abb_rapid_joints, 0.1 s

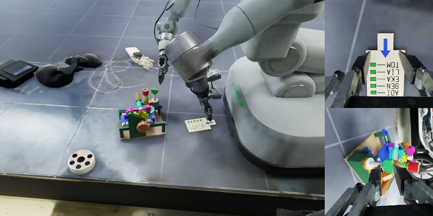R joints -9 30 -82 82 -51 26 26, 360 -153 162, 17 81 -56, 19 53 83, 21. L joints 5 -78 95 -90 13 8 50, 136 -29 48, -30 -7 -95, -20 98 -1, 47. Camera 368 863 873, -1 -76 -65, -100 2 0
T_ROB_R: MoveAbsJ [-8.6,30.3,-81.8,82.0,-50.9,25.5,26.2], vmax, fine, tool0;
T_ROB_R: g_MoveTo 21.1;
T_ROB_L: MoveAbsJ [4.7,-78.4,95.4,-89.8,12.8,8.2,49.6], vmax, fine, tool0;
T_ROB_L: g_MoveTo 46.6;

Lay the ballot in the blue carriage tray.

T_ROB_R: g_MoveTo 20.1;
T_ROB_L: MoveAbsJ [5.9,-78.1,94.2,-89.3,14.0,8.0,51.0], vmax, fine, tool0;
T_ROB_L: g_MoveTo 46.9;
